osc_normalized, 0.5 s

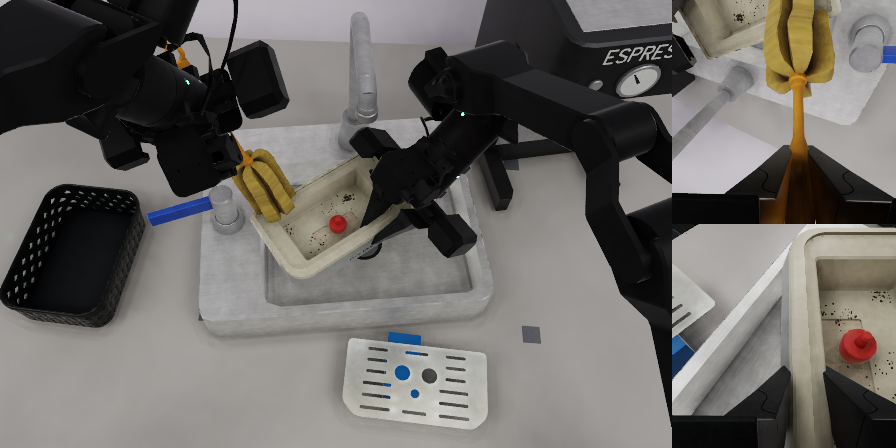R 356 -38 105, -36 59 -72, 79 60 9, 21. L 400 133 251, 51 -22 -84, -18 92 -35, 12. Camera -4 -6 710, 52 2 -85, 4 -100 0

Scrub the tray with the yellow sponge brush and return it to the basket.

[-0.001, 0.004, 0.000, 0.000, 0.000, 0.000, 1.00, -0.254, -0.202, 0.089, 0.135, -0.428, 0.019, 1.00]
